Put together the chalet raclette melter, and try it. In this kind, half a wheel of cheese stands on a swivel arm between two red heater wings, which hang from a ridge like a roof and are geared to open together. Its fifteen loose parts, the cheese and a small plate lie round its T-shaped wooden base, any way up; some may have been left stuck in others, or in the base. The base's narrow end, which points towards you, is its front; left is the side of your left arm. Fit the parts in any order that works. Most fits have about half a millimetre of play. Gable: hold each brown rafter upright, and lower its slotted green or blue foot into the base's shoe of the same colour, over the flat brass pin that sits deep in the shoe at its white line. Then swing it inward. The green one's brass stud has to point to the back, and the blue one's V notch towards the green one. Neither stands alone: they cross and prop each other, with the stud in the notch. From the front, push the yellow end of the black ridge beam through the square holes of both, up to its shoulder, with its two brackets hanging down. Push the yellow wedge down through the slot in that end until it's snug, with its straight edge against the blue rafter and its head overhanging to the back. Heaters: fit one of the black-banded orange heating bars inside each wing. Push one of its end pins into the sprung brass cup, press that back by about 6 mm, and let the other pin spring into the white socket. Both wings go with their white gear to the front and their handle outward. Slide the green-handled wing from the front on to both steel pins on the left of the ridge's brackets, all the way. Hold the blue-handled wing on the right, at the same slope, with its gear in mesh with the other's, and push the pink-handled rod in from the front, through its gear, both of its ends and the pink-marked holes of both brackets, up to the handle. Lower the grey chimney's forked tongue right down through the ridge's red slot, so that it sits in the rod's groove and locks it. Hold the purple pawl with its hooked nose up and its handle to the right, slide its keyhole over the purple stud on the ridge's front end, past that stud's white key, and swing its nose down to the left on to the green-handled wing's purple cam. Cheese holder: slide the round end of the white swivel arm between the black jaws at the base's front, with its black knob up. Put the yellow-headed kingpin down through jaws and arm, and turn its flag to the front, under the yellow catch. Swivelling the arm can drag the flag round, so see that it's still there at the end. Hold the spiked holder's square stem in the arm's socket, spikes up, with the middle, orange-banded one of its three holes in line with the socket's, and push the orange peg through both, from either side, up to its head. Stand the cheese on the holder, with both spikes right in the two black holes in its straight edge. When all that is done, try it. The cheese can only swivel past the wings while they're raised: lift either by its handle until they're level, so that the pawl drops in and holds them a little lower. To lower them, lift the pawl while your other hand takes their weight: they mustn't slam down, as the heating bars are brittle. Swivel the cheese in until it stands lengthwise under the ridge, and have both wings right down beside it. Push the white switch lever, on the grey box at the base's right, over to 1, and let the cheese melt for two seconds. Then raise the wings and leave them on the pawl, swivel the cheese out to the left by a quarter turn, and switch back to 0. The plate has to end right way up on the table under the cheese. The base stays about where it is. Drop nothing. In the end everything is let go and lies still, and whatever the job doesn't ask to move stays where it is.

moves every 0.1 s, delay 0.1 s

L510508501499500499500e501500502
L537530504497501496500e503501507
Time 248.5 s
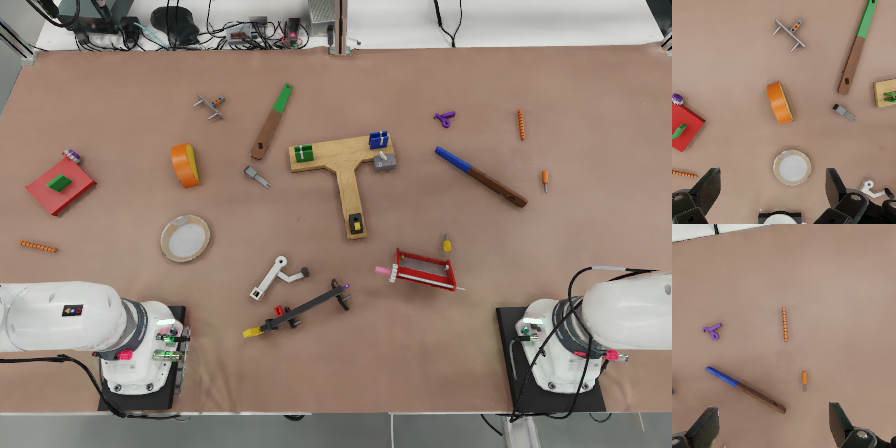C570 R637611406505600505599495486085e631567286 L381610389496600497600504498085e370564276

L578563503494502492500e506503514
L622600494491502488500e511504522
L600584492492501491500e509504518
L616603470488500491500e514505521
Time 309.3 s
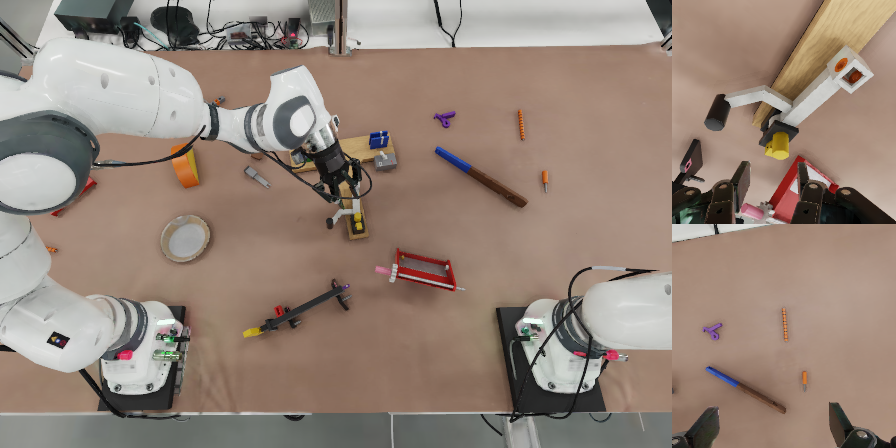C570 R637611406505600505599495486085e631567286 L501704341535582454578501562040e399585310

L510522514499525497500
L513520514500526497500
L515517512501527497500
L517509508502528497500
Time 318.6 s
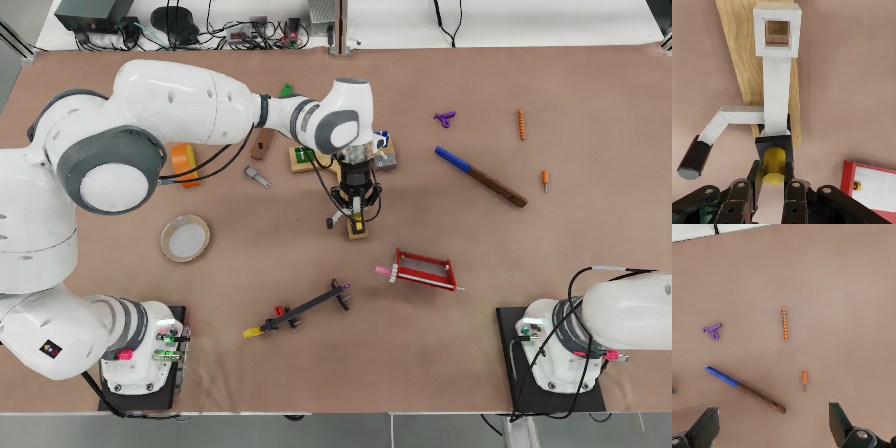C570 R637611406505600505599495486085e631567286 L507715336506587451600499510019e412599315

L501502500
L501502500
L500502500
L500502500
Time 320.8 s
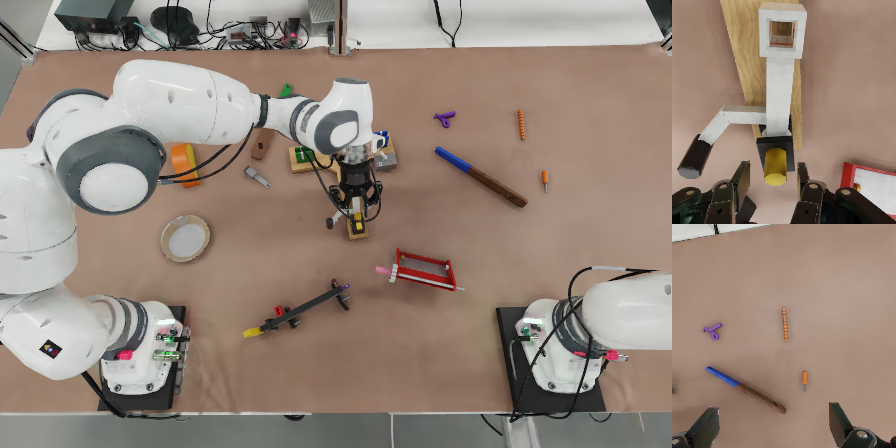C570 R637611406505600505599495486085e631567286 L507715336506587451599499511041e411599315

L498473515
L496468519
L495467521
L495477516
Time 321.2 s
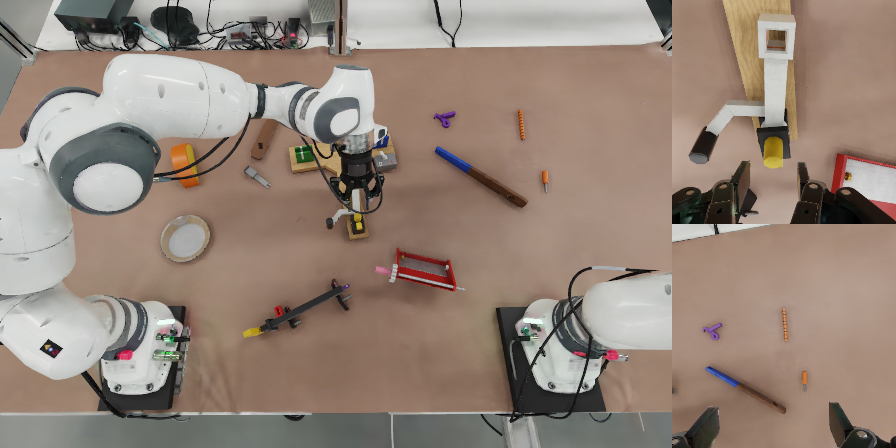C570 R637611406505600505599495486085e631567286 L507707339506587451599499511041e411597315

L496488510
L497497505
L497501502
L497501502
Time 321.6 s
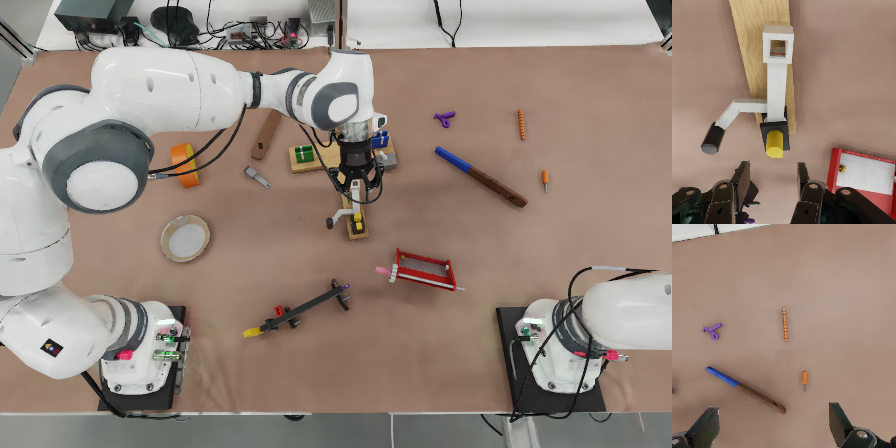C570 R637611406505600505599495486085e631567286 L507703342507587451599499511041e409596315

L497501502
L497501502
L497501502
L498501503
L499501503
L500501503
L501501503
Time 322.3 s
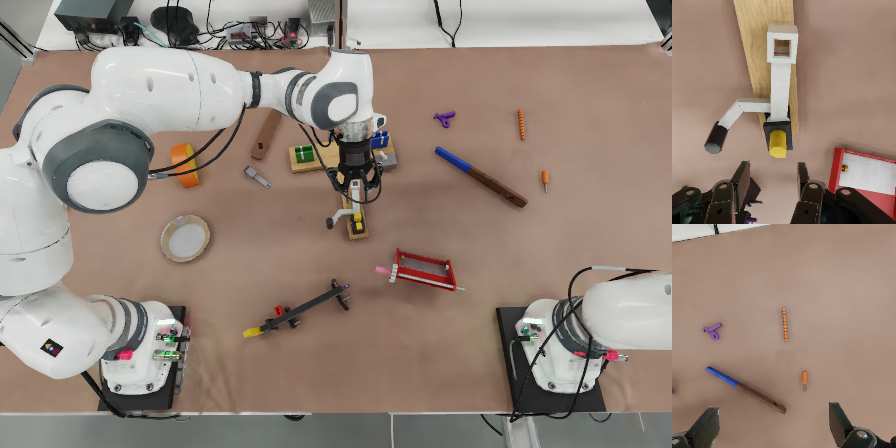C570 R637611406505600505599495486085e631567286 L506703342506587451599499511040e409596315

L501501502
L501502502
L501502502
L501502502
L501502502
L501502502
L501502502
L501502502
L501502502
L501502501
L501502501
L501502500
hold
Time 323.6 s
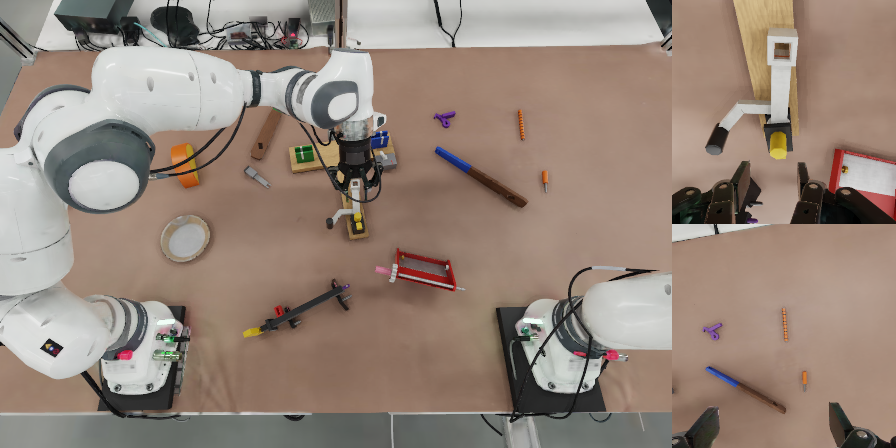C570 R637611406505600505599495486085e631567286 L506703343506587451599500510040e410597315

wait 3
L490502508502501499492
L478503516504503498492
L467504524506505497492
L459504527508506497500
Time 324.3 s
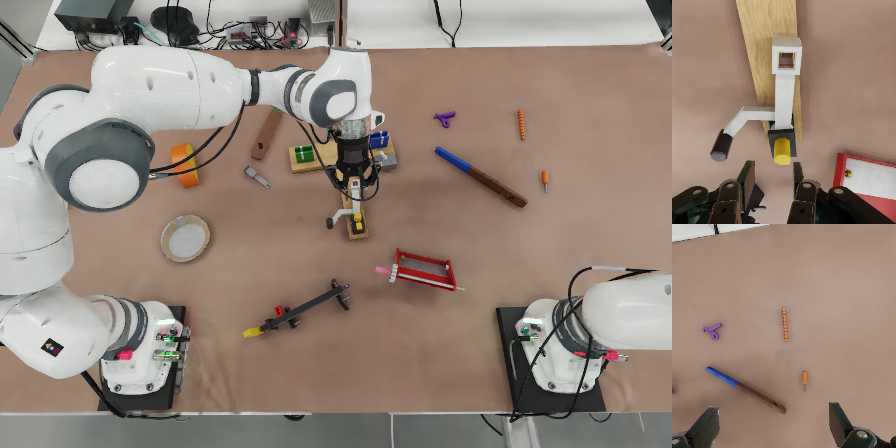C570 R637611406505600505599495486085e631567286 L504704346505588452600499509032e409597316

L455503527509506497500
L464499517508505497500
L464497515508506497500
L462498516509506497500
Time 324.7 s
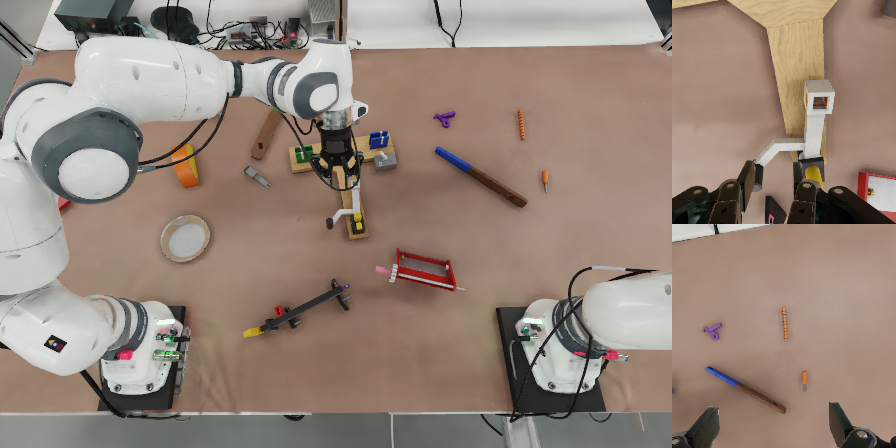C570 R637611406505600505599495486085e631567286 L494706355504590456600497503032e405595317

L458499520510507497500
L464499515509505497500
L462499516509505497500
L460499517509506497500
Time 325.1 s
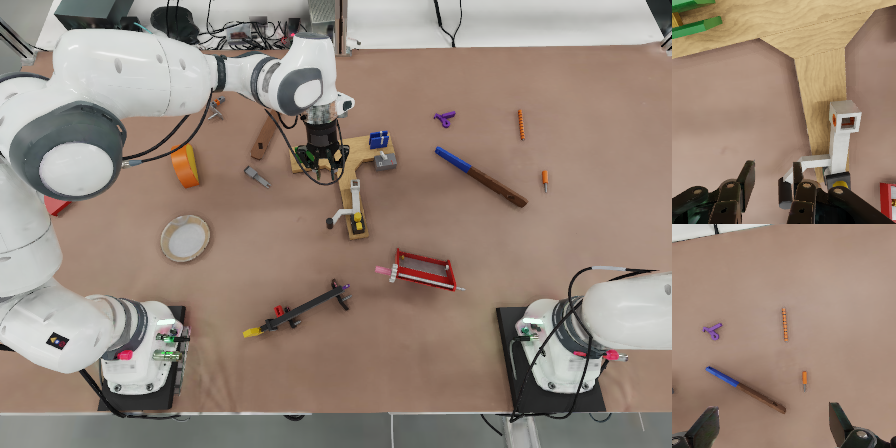C570 R637611406505600505599495486085e631567286 L485707362504592462600494497032e400591316

L456500520510507497500
L463499515508506497500
L462499515508505497500
L460499517509506497500
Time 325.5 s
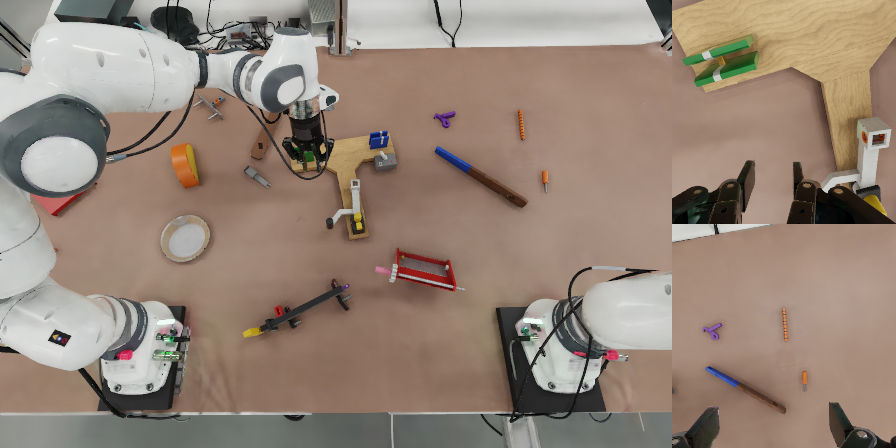C570 R637611406505600505599495486085e631567286 L475708369504594467599492491032e396588315

L457499520510507497500
L464498514509505497500
L463498514509505497500
L461498516509506497500
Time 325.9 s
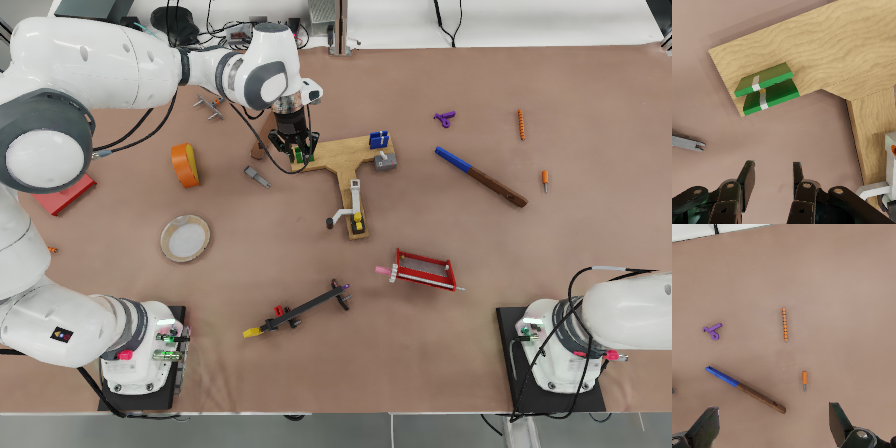C570 R637611406505600505599495486085e631567286 L465709376505596473598491485032e393586315

L458499518510507498500
L455499520510507498500
L454499521510507497500
L456498519510507497500
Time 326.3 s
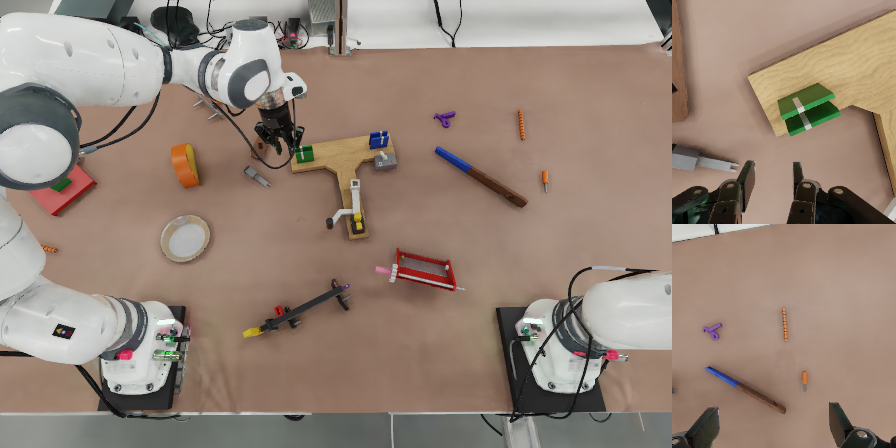C570 R637611406505600505599495486085e631567286 L455710384506598480597490479032e389584315

R502509498500500500460 L455498520510507497500
R503517495500500500460 L455498520510507497500
R505526493500500500460 L455498520510507497500
R505523494500500500470 L466497512508505498500
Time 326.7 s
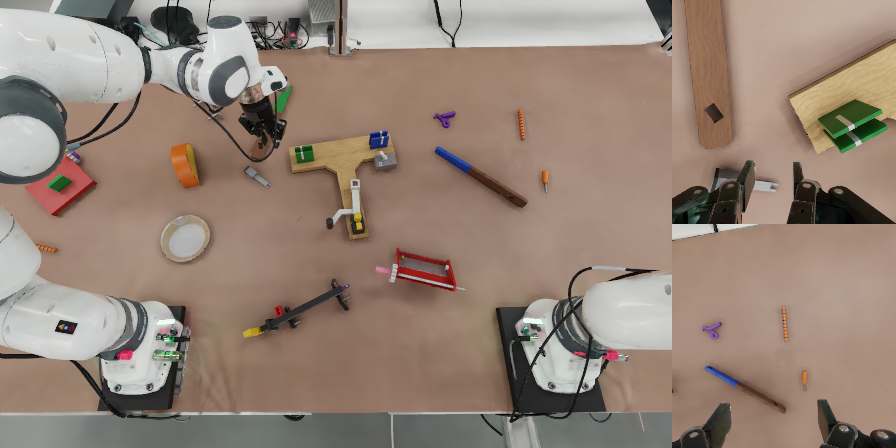C570 R637613406505600504599495486062e631567286 L443711393508599487595488471032e385583315

R507528489500500501484 L465497512508505499500
R509533486 L464497514509506498500
R510540483 L460497518510507498500
R508533483 L465497513509505498500
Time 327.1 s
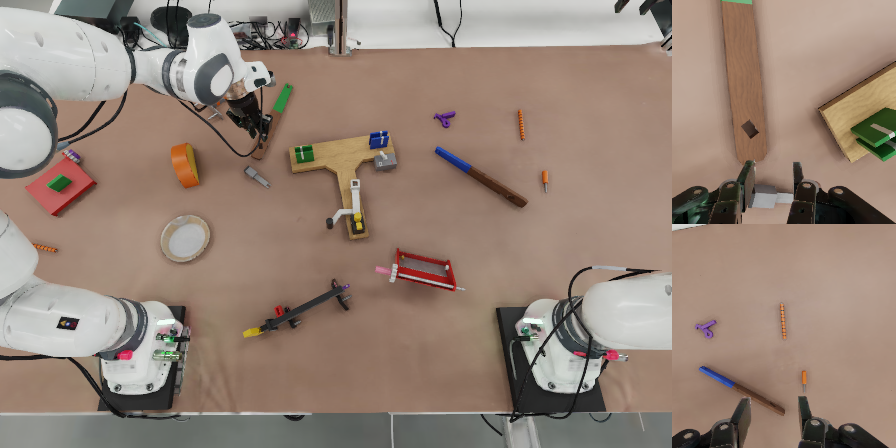C570 R639622406505600503599495485039e632566284 L434712400510599492593488465032e381583315

R507535481501500501500 L463497513509505498500
R507537481 L462497514509506498500
R508541480 L459497517509507498500
R507534482 L466496513508505498500
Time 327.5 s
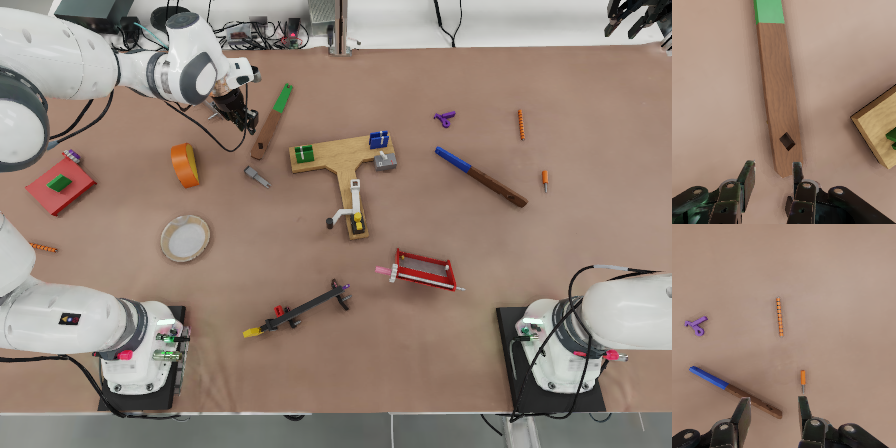C570 R641633403505600502599495485039e632565281 L424713407512599498591489459032e378583316

R507535482501500501500 L466497514508505498500
R508536482 L466498516509505498500
R509540481 L463500519509506497500
R507533483 L470501514507504497500
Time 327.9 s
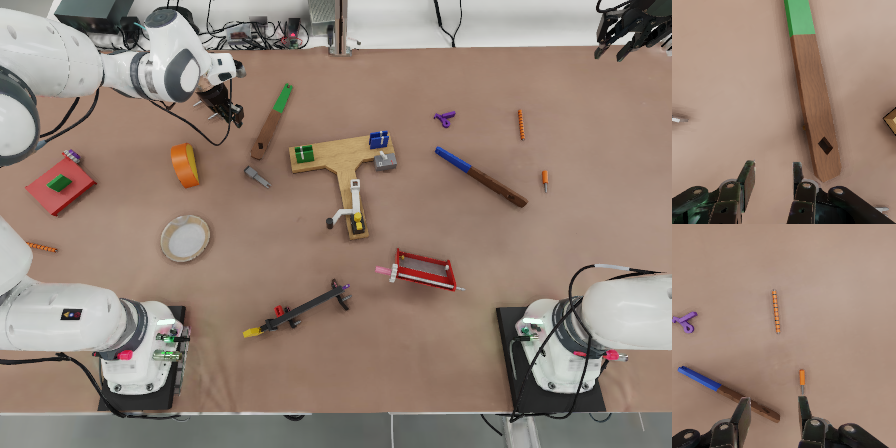C570 R643644400505600502599496484039e632565279 L414713414513599504588491453032e374583317

R507534482501499502500 L469502516507504497500
R507535482 L470504518508505496500
R508539481 L468504523509506495500
R506532484 L476504518507504495500
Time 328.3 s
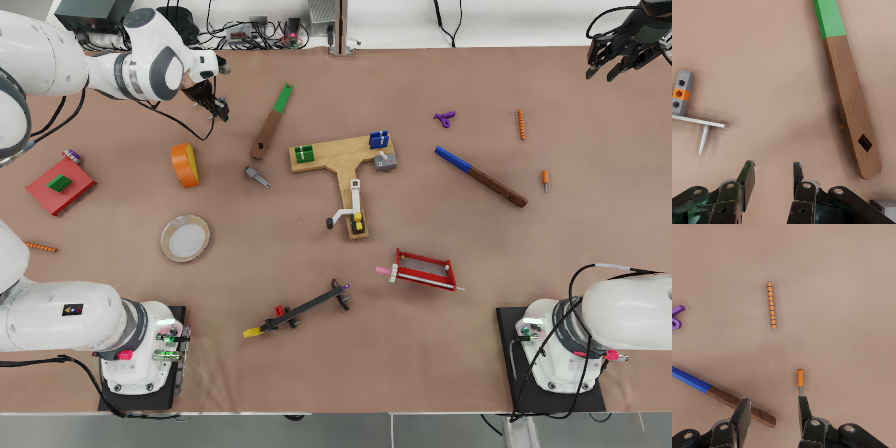C570 R646656397504600501599496484039e632565278 L403713420514599510585494447032e370584318

R506533483501500502500 L475504520507504494500
R506534483 L475503524508504494500
R507539483 L472502529509505494500
R505532485 L478502524508503495500
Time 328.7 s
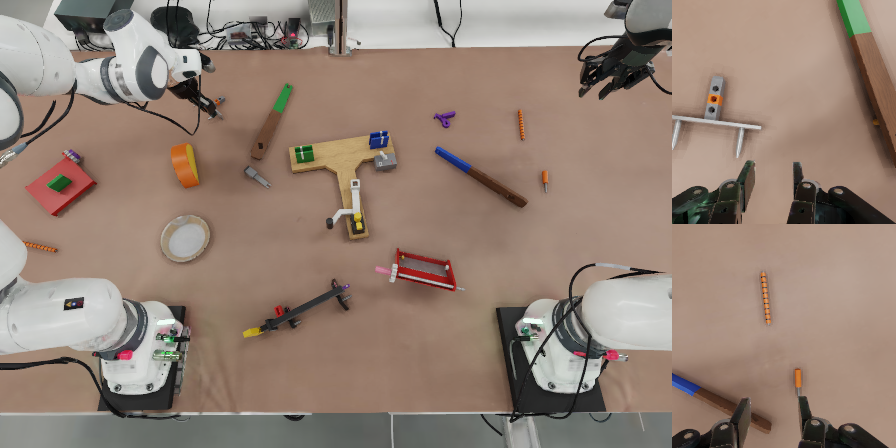C570 R648667393504600500599496483039e633565278 L393715426517598515581495442032e365585320

R506535485 L477503525508504495500
R506537486501500502500 L476503526508504494500
R507542486 L472503529509505494500
R506535489 L477502525508503494500
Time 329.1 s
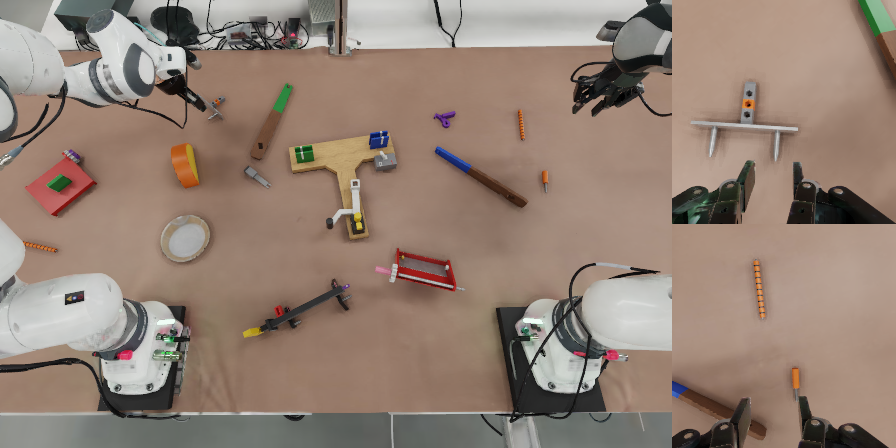C570 R650677389504600501599497483039e633565278 L383716433520596519577497437032e359589323

R506538489 L475502526508504495500
R507540489500500502500 L475502528509504494500
R508544488 L472502531510505494500
R506536490 L478501526508503495500
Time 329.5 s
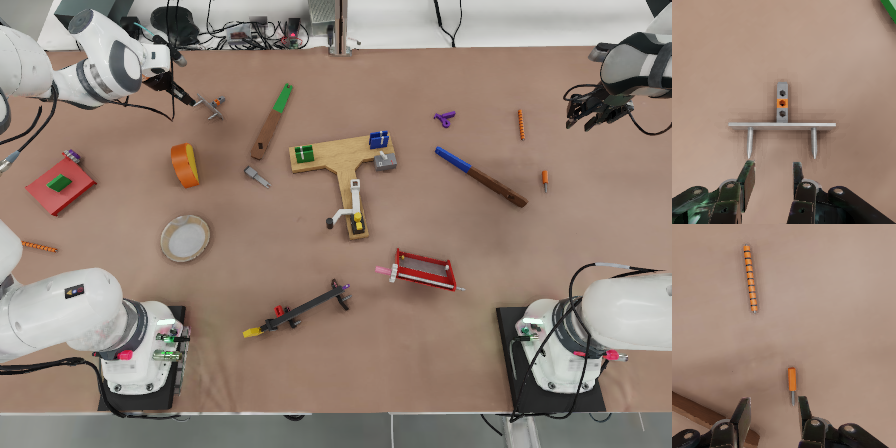C570 R652688386503600500598497483039e634565281 L374717439523594524574499432032e353592325

R506538490501500503500 L487501518506501496500
R506540489 L499500511504500496500
R507543488501501503500 L506498507503500496500
R506536489 L508496504503499497500
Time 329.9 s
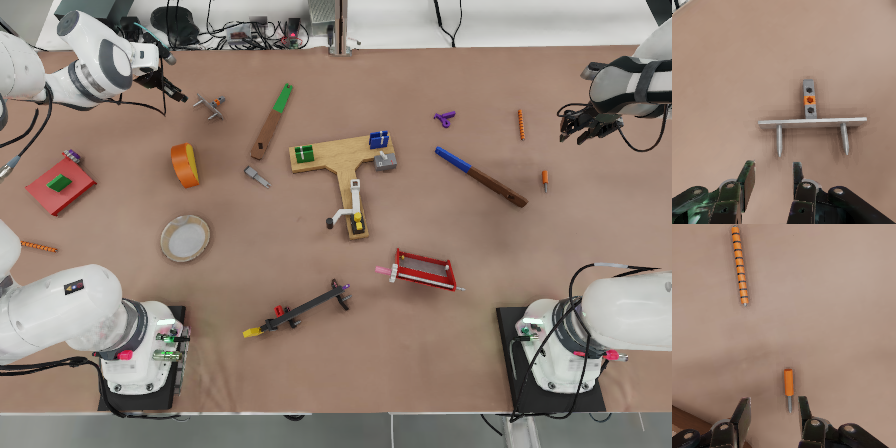C570 R654699383502600500598498483039e635567286 L368718444526593527572500430032e348596327

R506532490 L505496503503499497500
R505527492 L504496502503499497500
R504524492 L503497502502499497500
R504522493 L503497502502499497500
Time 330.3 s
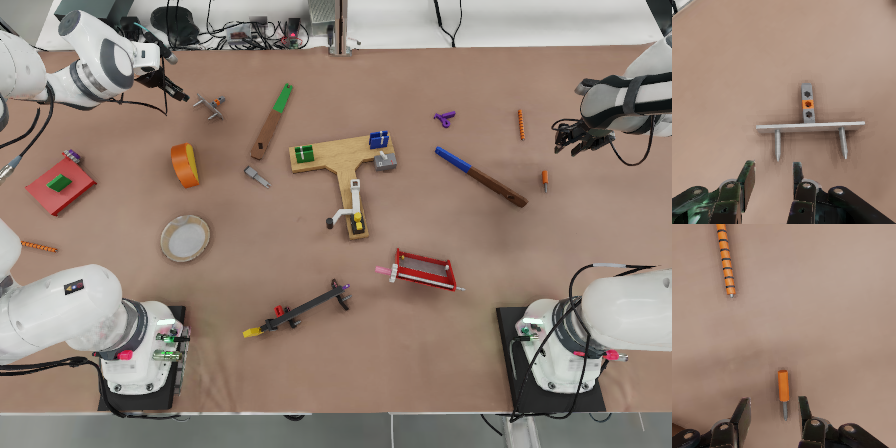C570 R655709381501600499598499482039e636568291 L369718444526593527571500430032e348596327

R503519493 L503497502502499497500
R503516494 L503497502502499497500
R502513494 L503497501502499497500
R502512494500500501500 L502498501502499498500
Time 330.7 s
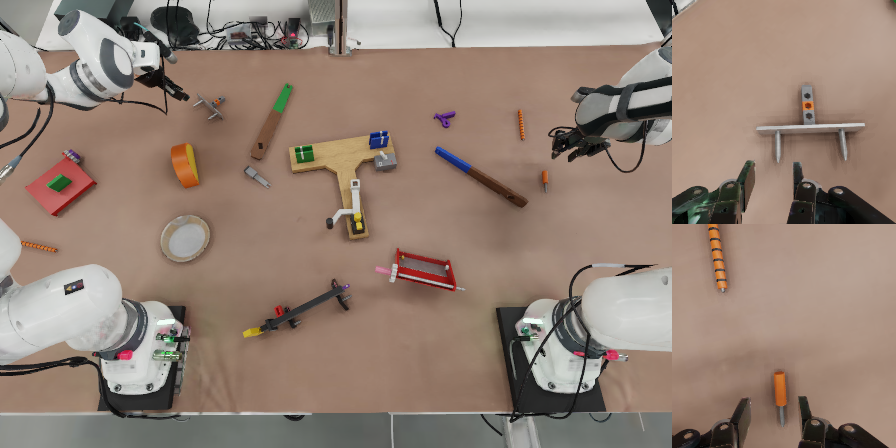C570 R656714380501600499598499482039e636569294 L369718445527592527572500430032e348596327

R502511494
R503512495
R503510496
R502507496
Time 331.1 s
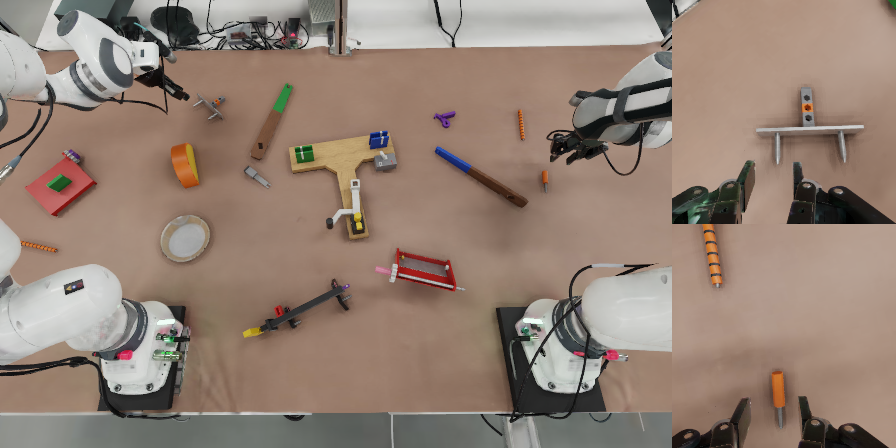C570 R657716379501600499598499482039e636570296 L369717445528592527572499430032e348596327

R501505496
R501503497
R501502497 L500500497
R501502497 L500500497
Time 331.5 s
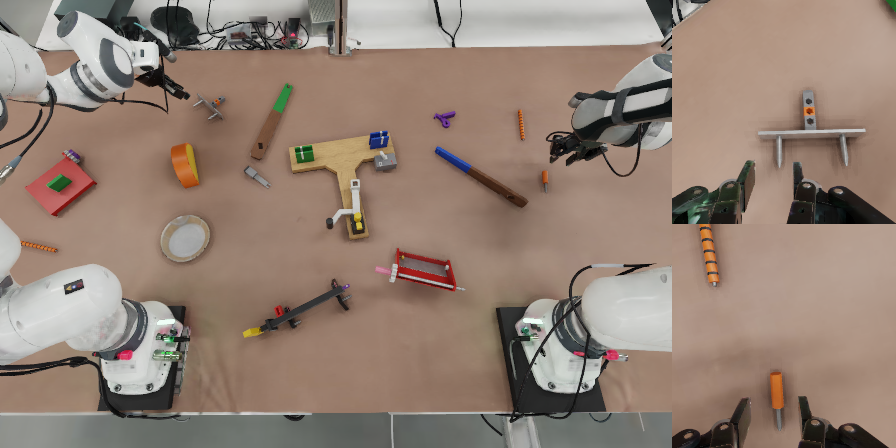C570 R657717379501600498598498482039e637570296 L369717446528592529572500431032e348597327

R501502497 L500500498
R501502497 L500499498
R501502497
R501502497
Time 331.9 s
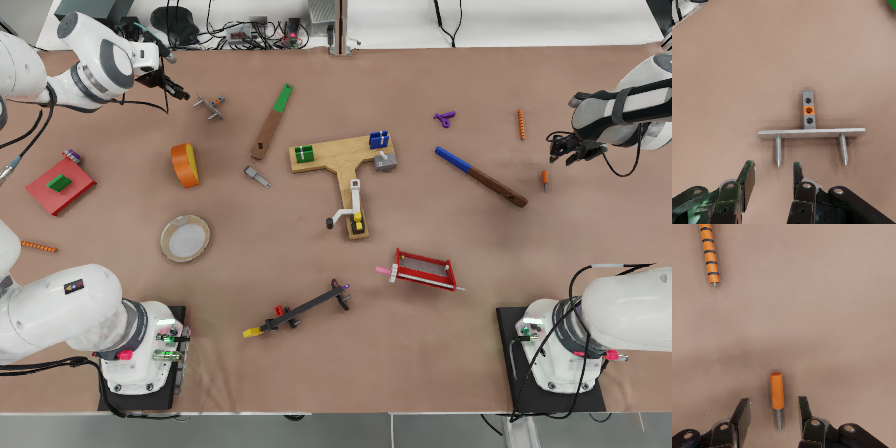C570 R657717379501600499598499482039e637570296 L369717445528592529572500431032e348597327

R500502497
R500501498 L500499498
hold
hold
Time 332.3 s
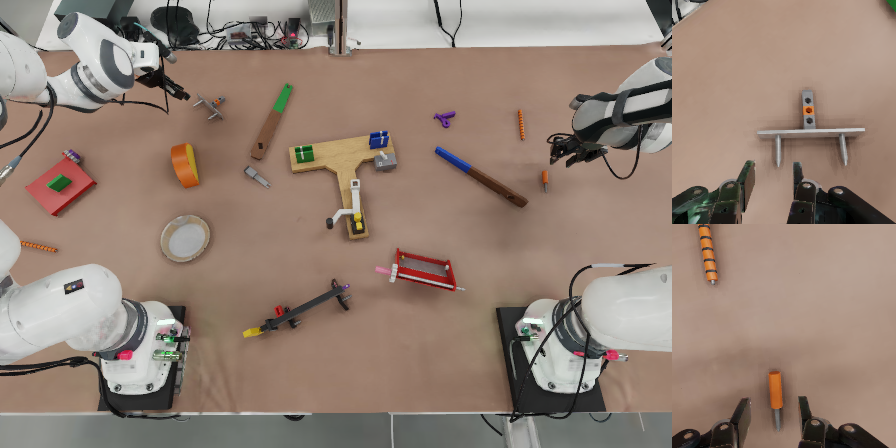C570 R657718378500600499598499482039e637570296 L369717445528592529572500431032e348596327

hold
L500498499
L499498499
L499498499
L499498499
L500498499
L500498499
L500498499
L500498499
L500498499
L500498499
L499498499
R499512500 L499498499
R498522501501499501500
R498524500
R498529501
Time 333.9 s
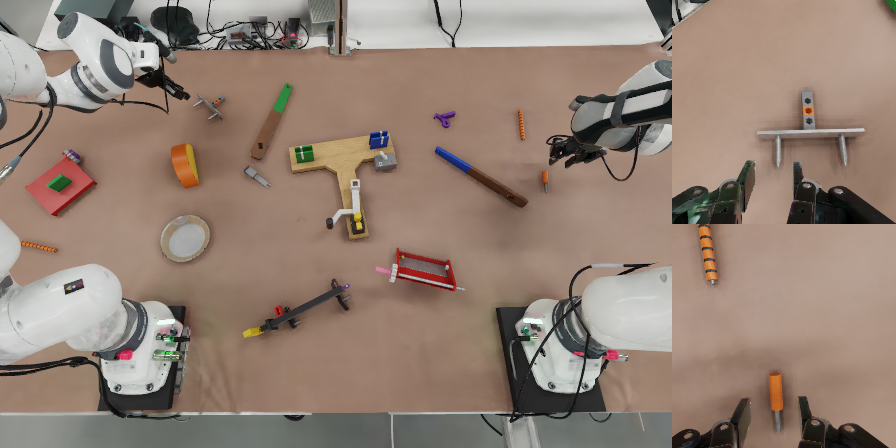C570 R657720378500600501598500482039e637571297 L370717445528591529572500431032e348596327

R497528502
R497526503
R497523504499499500500
R498519505
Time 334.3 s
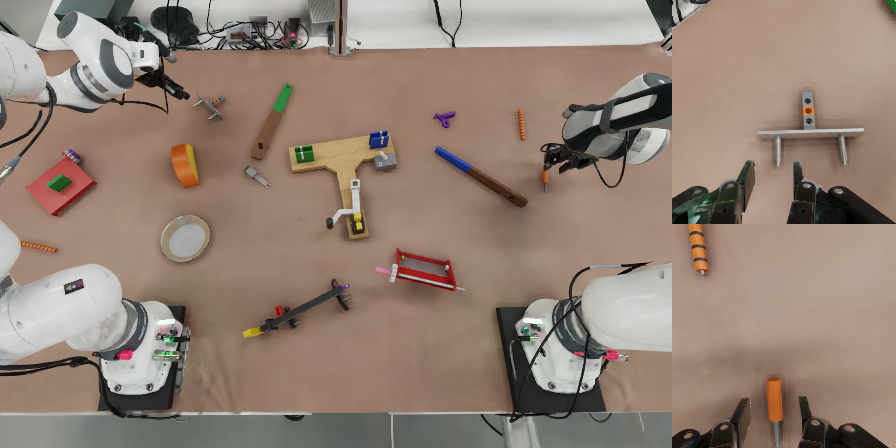C570 R657727377500600501598500482039e637573302 L369717445528592529572500431032e348596327

R498516505500499500486
R499515506500499500486
R499514506500499501486
R498515506
